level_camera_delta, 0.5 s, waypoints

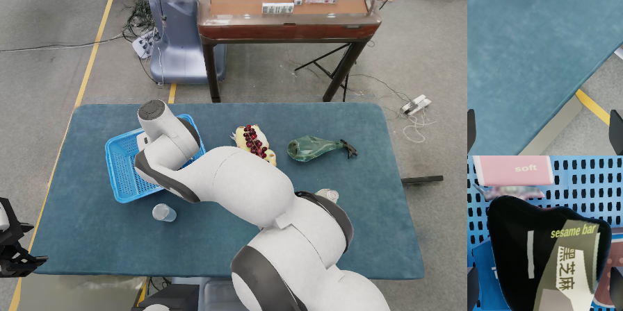R -246 803 304, -8 100 -2, -33 -1 94, 84. L -494 562 -4, 0 100 0, 64 0 -77, 85. Camera 872, -3 93 36, 100 3 0

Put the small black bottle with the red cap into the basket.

R503471499501504501501 L500500500
